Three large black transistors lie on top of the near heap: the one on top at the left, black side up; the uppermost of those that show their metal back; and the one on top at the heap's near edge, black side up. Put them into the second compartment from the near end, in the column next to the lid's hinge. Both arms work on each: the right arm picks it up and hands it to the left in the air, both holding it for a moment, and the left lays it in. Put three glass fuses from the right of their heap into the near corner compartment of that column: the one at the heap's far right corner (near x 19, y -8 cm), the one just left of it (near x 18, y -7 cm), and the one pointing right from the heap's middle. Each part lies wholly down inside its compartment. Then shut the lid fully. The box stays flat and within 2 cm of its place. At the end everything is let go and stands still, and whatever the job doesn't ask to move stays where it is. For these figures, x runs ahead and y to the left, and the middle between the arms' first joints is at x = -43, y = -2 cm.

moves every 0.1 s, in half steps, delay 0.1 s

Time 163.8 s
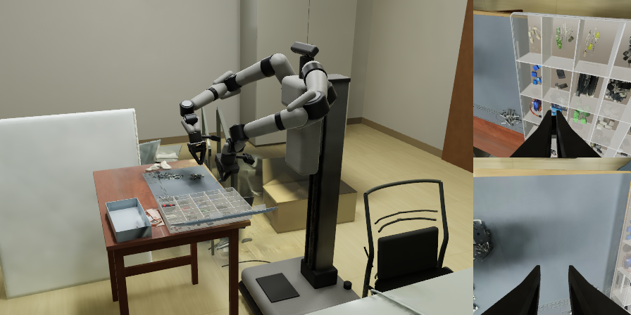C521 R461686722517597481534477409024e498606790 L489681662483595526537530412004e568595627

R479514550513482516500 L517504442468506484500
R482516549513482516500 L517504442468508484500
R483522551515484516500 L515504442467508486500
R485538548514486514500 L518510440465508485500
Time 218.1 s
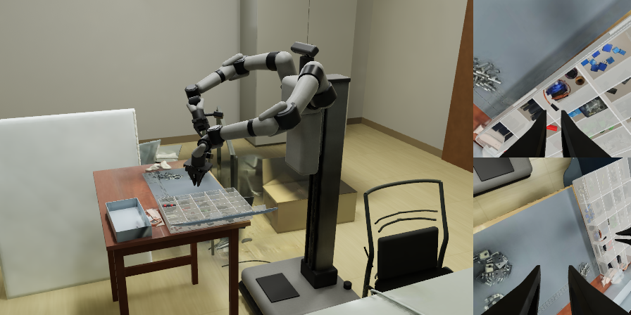C521 R468663734528582451493451413024e509588804 L460690673490599512594513468013e545608639

L458504538505478498500
L460504545506478496500
L451504546508474496500
L459504542507478498500
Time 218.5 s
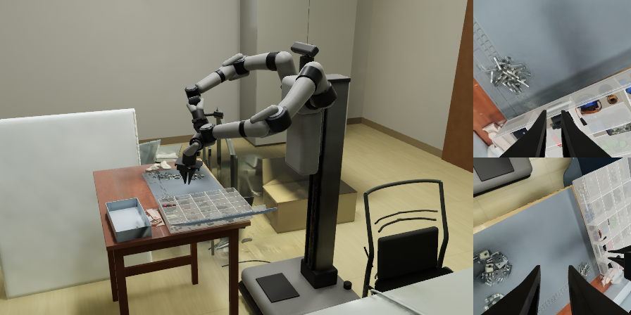C521 R468663734528582451493451413024e509588804 L450691679487598513598514487013e538612646

L459504547505478498500
L449504545505472498500
L454502543506478500500
L457506548506480500500
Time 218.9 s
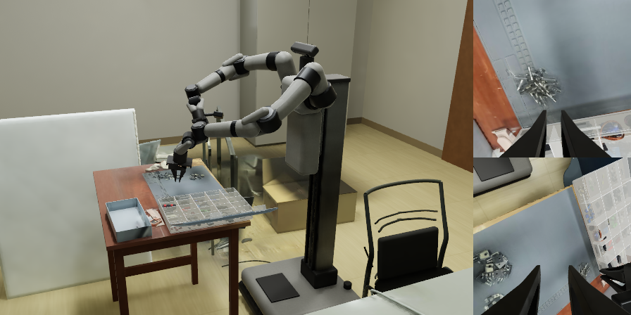C521 R468663734528582451493451413024e509588804 L439691687485598514599514506013e530616656

L452516544505476498500
L460512539504482500500
L471522543504492500500
L474536529503494499500
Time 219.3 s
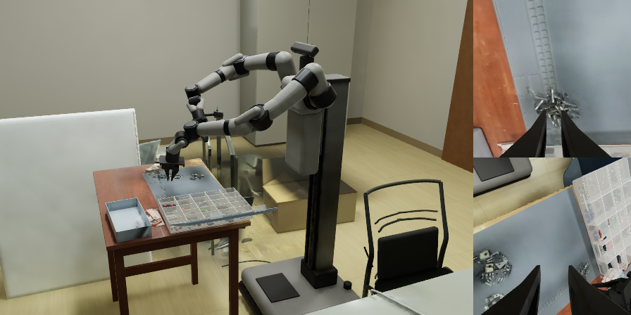C521 R468663734528582451493451413024e509588804 L430693693483597514597514520013e524617670

L487532525
L497530526
L490526522
L494528517
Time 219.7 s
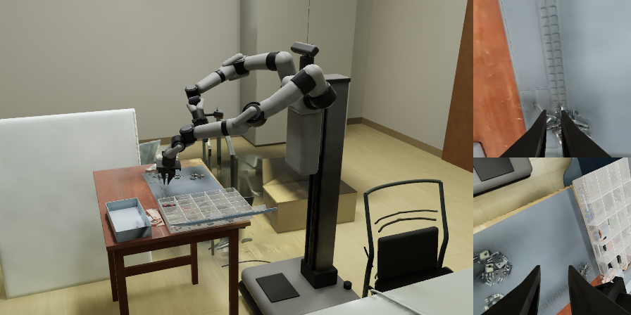C521 R468663734528582451493451413024e509588804 L426698694481597514596515523013e520618680

L506534519
L506522517
L505508510
L505504504
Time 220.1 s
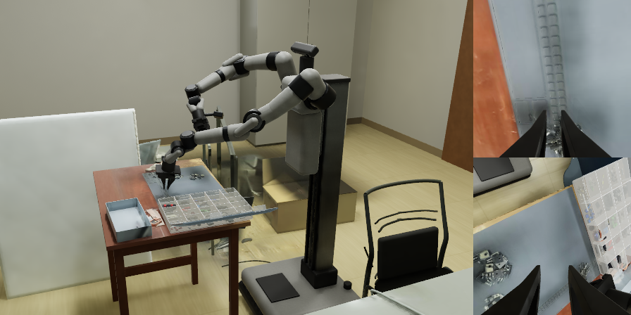C521 R468663734528582451493451413024e509588804 L426704696483597515596513524013e520624683

L502502494
L503504486
L503506486
L502504488
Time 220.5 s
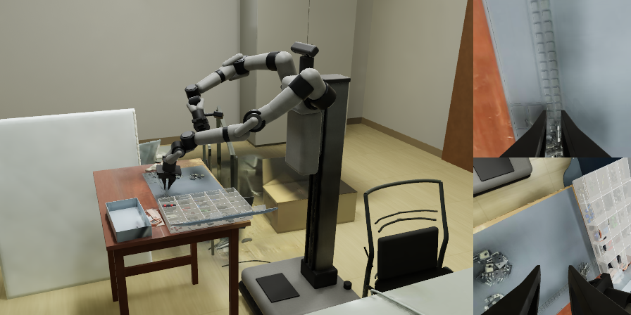C521 R468663734528582451493451413024e509588804 L427705696483597516596513523013e520624683

L502504490
L503504492
hold
hold
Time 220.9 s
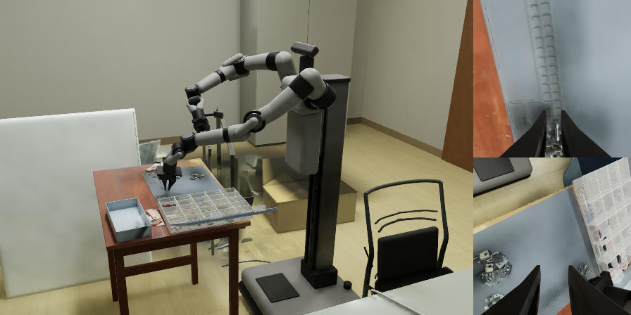C521 R468663734528582451493451413024e509588804 L427706696483597516596513524013e521624682

L500498496
L499496497
hold
hold
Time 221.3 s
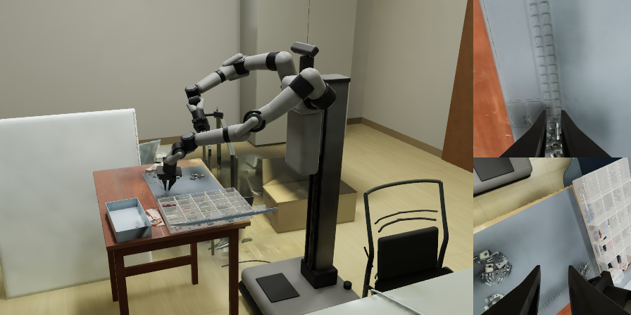C521 R468663734528582451493451413024e509588804 L427706695483597516596513523013e521624682

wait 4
L497504497
L496508492
L504516495502498501500
L509520505
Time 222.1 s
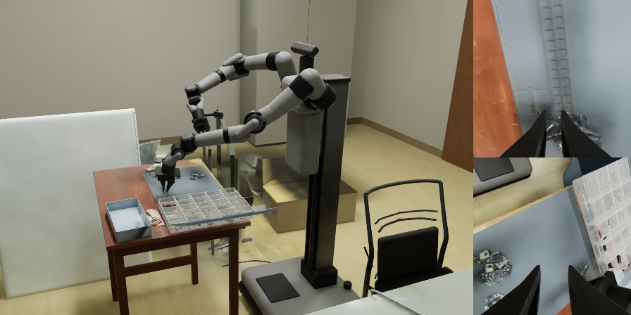C521 R468663734528582451493451413024e509588804 L426706692482597514596515523013e521625682

L505514493
L505512491
L508512496
L508512496
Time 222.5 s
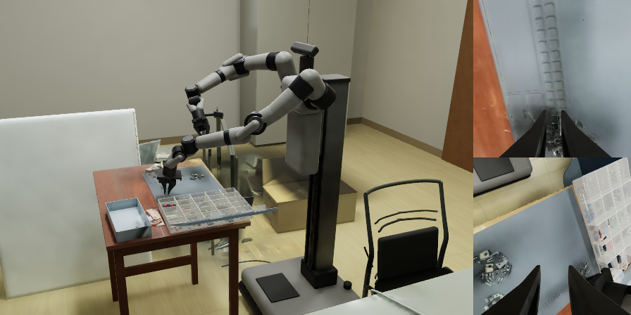C521 R468663734528582451493451413024e509588804 L427708692482597515596515523013e521627681

L505508493
L505508491
L504506495
L504506495
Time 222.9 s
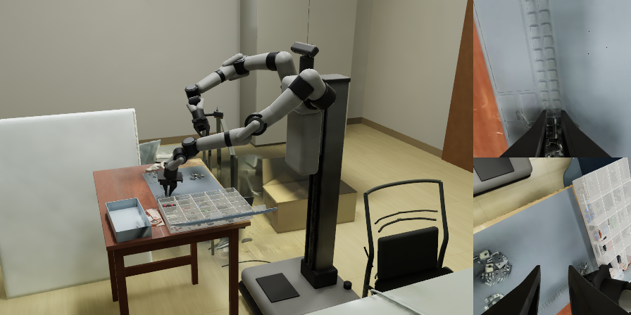C521 R468663734528582451493451413024e509588804 L428710691482597516596514523013e522627680

L502504494
L501504496
L501504496
hold
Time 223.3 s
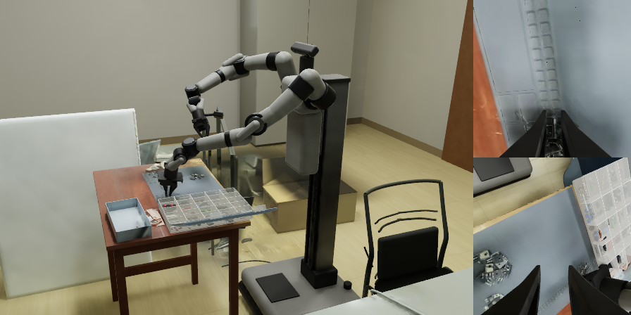C521 R468663734528582451493451413024e509588804 L428710691482597515596515522013e522627680

hold
hold
L500500500502500501495
L502500501502500501495
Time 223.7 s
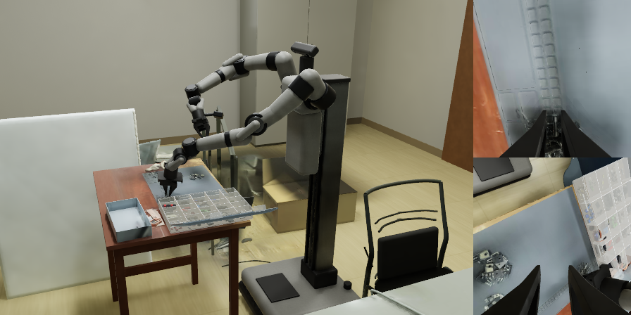C521 R468663734528582451493451413024e509588804 L428710691481597515596515523011e522627680

L501500498500500500495
hold
hold
hold
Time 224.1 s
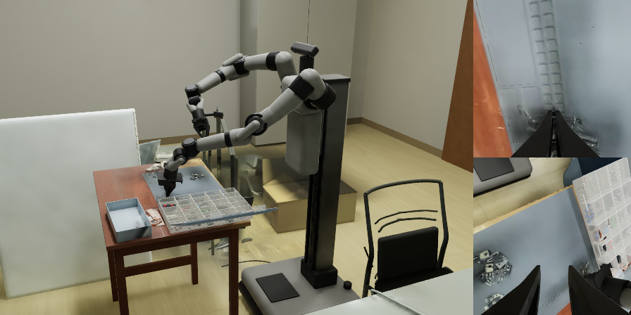C521 R468663734528582451493451413024e509588804 L428710690481597514596516522003e522627679

hold
L500500500500500500507
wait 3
L498496506
L497490509
L494480517
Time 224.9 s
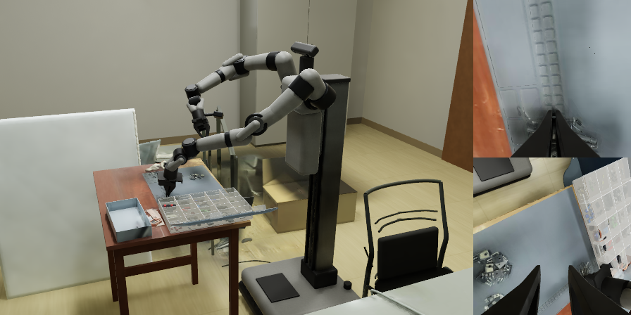C521 R468663734528582451493451413024e509588804 L428710690481597515596515523003e522627679

L492474523
L491460514
L495456507
L504448489496508500500
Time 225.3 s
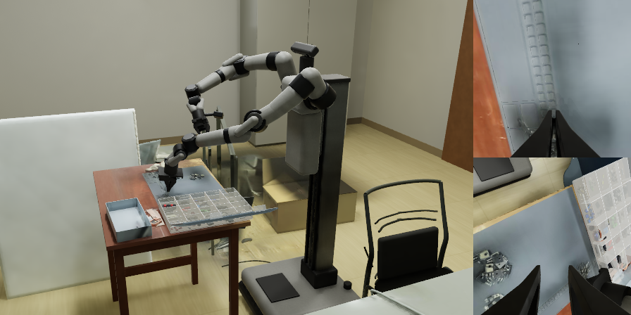C521 R468663734528582451493451413024e509588804 L429706696482597517597514522003e522624679

L511442470494514500500
L526444463492522499500
L535446457492526499500e534490412
L550468446490526498500e541492413
